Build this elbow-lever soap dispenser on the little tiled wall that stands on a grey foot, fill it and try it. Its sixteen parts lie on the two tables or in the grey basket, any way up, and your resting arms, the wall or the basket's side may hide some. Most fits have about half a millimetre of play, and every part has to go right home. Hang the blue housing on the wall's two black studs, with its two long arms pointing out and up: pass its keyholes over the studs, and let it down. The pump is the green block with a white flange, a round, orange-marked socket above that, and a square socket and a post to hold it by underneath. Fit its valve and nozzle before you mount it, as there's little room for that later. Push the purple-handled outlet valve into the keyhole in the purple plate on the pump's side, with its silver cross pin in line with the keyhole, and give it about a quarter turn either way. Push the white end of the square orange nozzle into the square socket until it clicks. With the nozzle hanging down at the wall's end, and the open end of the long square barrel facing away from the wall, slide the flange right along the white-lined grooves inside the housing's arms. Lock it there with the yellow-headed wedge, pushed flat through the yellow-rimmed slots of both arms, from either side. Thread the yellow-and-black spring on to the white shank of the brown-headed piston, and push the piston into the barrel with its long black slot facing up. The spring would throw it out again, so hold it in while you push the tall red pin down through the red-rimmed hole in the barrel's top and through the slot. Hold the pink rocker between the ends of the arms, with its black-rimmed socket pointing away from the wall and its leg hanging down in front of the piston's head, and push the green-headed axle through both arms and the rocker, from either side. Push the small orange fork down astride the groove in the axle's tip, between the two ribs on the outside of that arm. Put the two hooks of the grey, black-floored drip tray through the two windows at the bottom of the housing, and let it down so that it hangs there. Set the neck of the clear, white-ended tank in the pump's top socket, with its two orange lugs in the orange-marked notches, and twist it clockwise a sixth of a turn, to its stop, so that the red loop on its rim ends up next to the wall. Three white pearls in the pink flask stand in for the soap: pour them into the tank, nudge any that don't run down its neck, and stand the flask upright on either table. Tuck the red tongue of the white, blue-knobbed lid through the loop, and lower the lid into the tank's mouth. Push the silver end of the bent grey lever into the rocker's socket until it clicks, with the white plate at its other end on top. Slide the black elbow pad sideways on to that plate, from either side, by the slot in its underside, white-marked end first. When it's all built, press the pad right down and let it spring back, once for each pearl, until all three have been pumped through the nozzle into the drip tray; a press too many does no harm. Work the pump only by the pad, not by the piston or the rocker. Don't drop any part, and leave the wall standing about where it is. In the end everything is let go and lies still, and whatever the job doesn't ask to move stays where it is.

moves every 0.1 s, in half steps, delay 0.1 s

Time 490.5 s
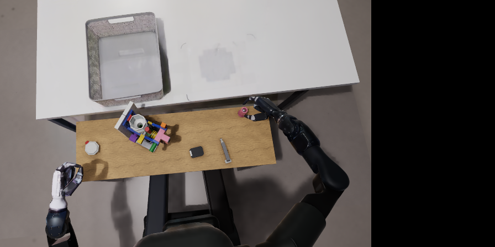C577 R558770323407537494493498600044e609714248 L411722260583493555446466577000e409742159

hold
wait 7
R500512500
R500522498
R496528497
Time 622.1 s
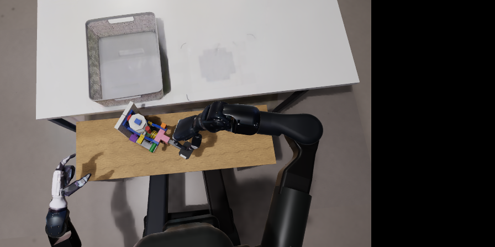C577 R497728275495563422406523525000e577679281 L411722261583492555446467577069e414746162

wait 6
R504516497
R511532495
R513540494
R513542492
R509540493
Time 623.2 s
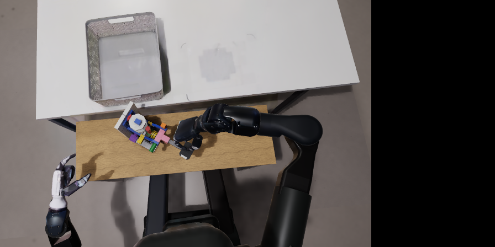C577 R498733275494563423406522525000e577682281 L411722261583492555446467577069e414746162

R507540495
R505536495
R503532494
R503524494
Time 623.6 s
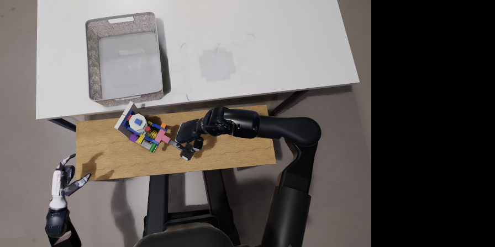C577 R499738274494563423406522525000e578685280 L411722261583492555446467577069e414746162

R503518496
R503514496
R503514496
R503514496
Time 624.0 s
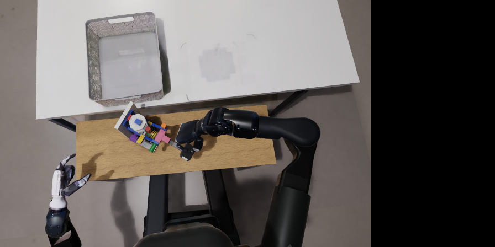C577 R499739274494563423405521525000e578685280 L411722261583492555446467577069e414746162

R501514496
R501512496
R501512496
R501502496
R501490496
R498468498
R496446501
R491444505
R491452509
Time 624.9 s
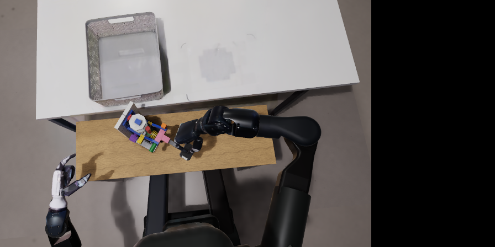C577 R498734273494562422406522525000e577683281 L411722261583492555446467577069e414746162

R495468509e491464505
R499480510e496472503
R499484510
R499488506
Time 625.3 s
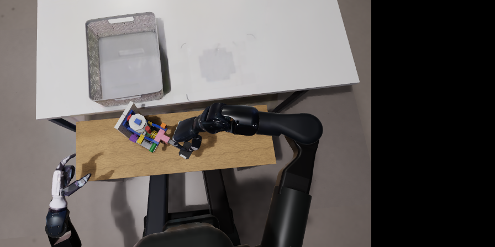C577 R497729274495562422406523524000e576678281 L411722261583492555446467577069e414746162

R500494502
R500494502
R500494502
R502496502
hold
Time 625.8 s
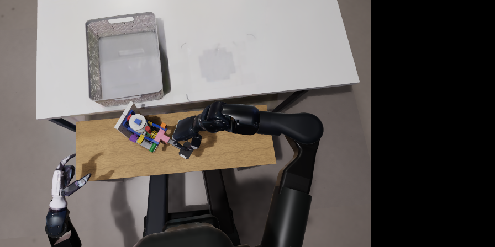C577 R497728275495563422406523524000e576677281 L411722261583492555446467577069e414746162

hold
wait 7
R504516497
R509530493
R509540493
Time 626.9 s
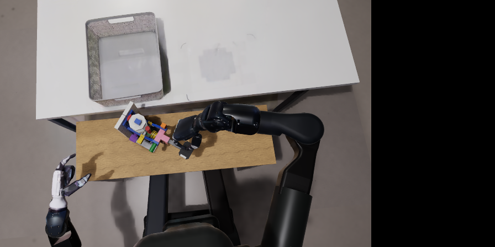C577 R497729275494563423406522525000e577678281 L411722261583492555446467577069e414746162

R511544491
R507542493
R505540493
R503536492
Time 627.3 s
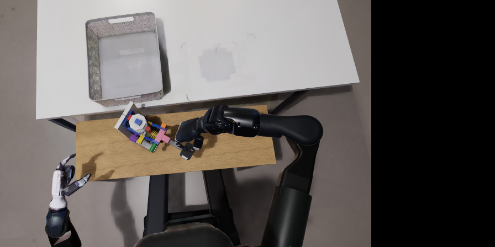C577 R499736275494563423406522525000e578682280 L411722261583492555446467577069e414746162

R501532494
R501524494
R499518494
R499514496
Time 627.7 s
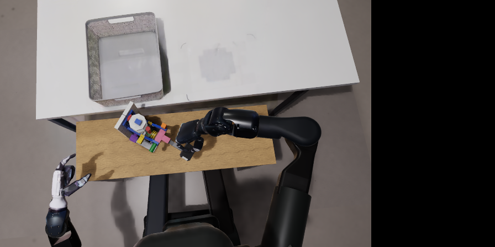C577 R499739274494563423406522525000e578684280 L411722261583492555446467577069e414746162

R499514496
R501514496
R501512494
R499512494
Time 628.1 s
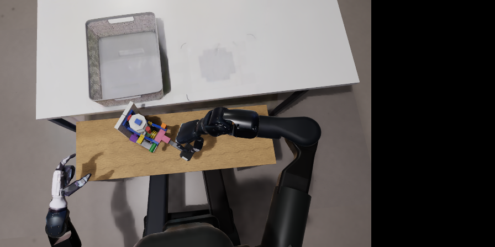C577 R499739274494563423406521525000e578684280 L411722261583492555446467577069e414746162

R499512494
R499502496
R499490496
R496466497
R494446501
R491444505
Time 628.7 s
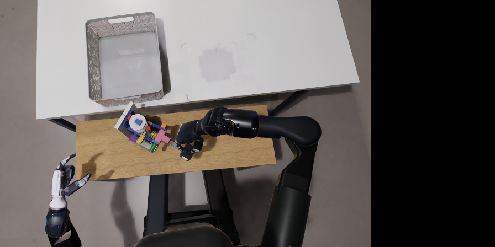C577 R499736273494562421406523525000e578683280 L411722261583492555446467577069e414746162

R491454509
R495470509
R499480510
R499490506e496480501
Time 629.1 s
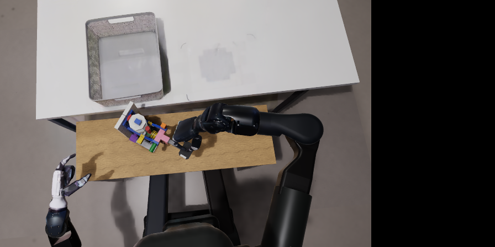C577 R497729275495562422406523525000e576677281 L411722261583492555446467577069e414746162

R500492502e496484501
R498490502
R498492502
R500496500
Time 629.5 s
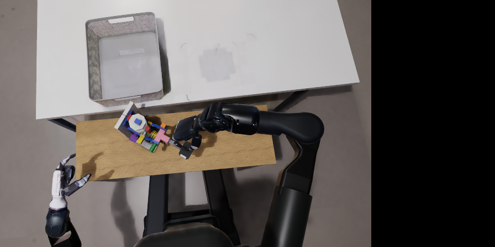C577 R497729275495562422406523524000e576676281 L411722261583492555446467577069e414746162

R500496500
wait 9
R494474511498498502500
R489448523497498504500
R474448517494502517500
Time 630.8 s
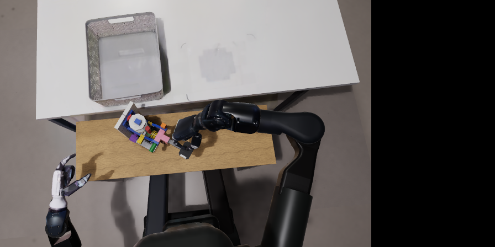C577 R497725275494561421405522524000e576675281 L411722261583492555446467577069e414746162

R464462497488502529500
R471478490484504532500
R479488491482506530500
R488486496482508530500
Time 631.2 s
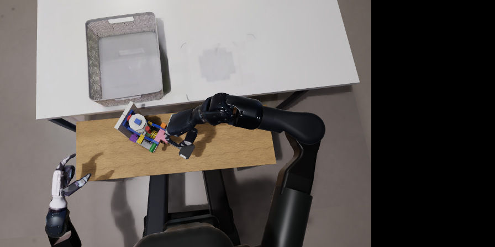C577 R489715276482553417403504524000e577677281 L411722261583492555446467577069e414746162

R494484503482510532500
R503486510484514532500
R510488515484516530500
R522492519482518528500
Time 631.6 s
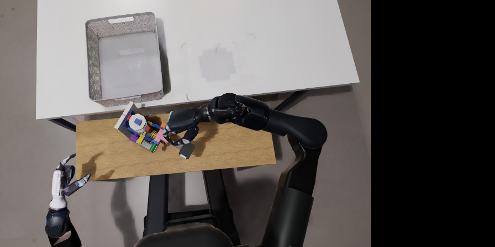C577 R486708277465538415407483531000e582685279 L411722261583492555446467577069e414746162

R527492524482520528500e545562468
R536496529484522528500e548566462
R543508528482522526500
R554516532481526524500
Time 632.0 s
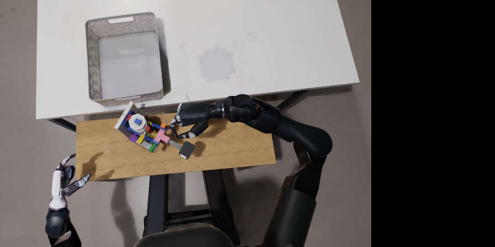C577 R491702282446518418419465546000e591695272 L411722261583492555446467577069e414746162

R560510536485528524500
R568516537485528522500e550560440
R574520536485530520500e547564434
R548534517485518508500
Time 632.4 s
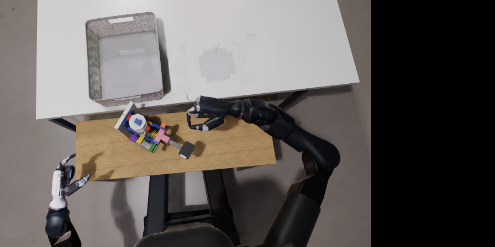C577 R502698291429501430438453563000e599703264 L411722261583492555446467577069e414746162

R549542511485516506500
R562522520490522515500
R556518520492522511500e526546445
R561532514489522507500e522552438
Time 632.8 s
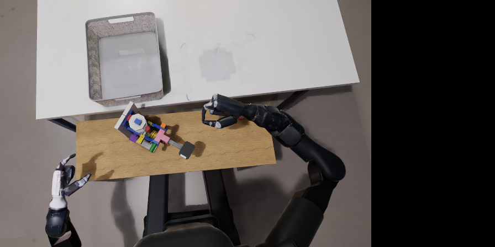C577 R513700295420491440451452573000e605710255 L411722261583492555446467577069e414746162

R563544509485522508500
R558548504485520508500
R564538505489522507500e521540434
R572532506491524507500e518542430
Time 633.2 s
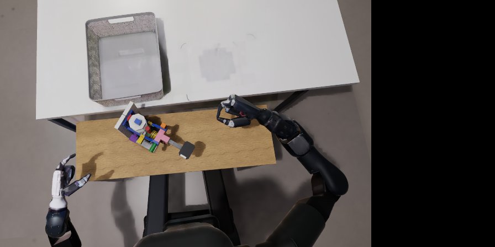C577 R523703298414483451464453580000e609716245 L411722261583492555446467577069e414746162

R565548499487522506500
R563556494485520506500
R573542496489522507500
R577538496489524505500e506536424
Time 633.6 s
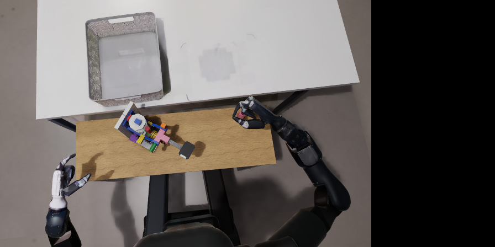C577 R537707299409475467482454587000e613722233 L411722261583492555446467577069e414746162

R551534495492516501500e492542442
R538548485488514502500
R549548482488518502500
R570538487490524503500
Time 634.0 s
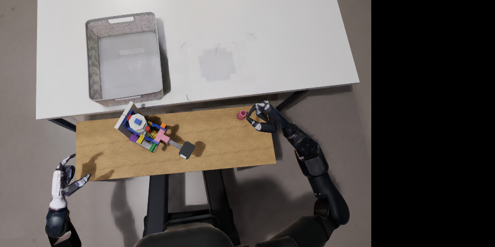C577 R549710300406471481495457590000e613726223 L411722261583492555446467577069e414746162

R546532486492514501500e487530448
R547532482492514499500e481536445
R549540478489518505500
R556546473488518502500
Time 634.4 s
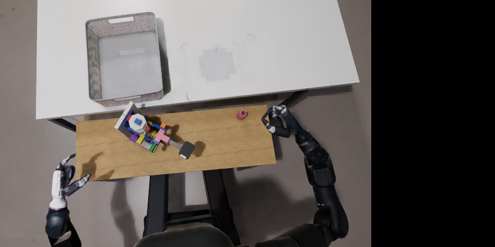C577 R560713298405470493507459591000e613729213 L411722261583492555446467577069e414746162

R543534480492514501500
R537526481494512501500e479526459
R535522482494512499500e473530462
R524528483492510503500
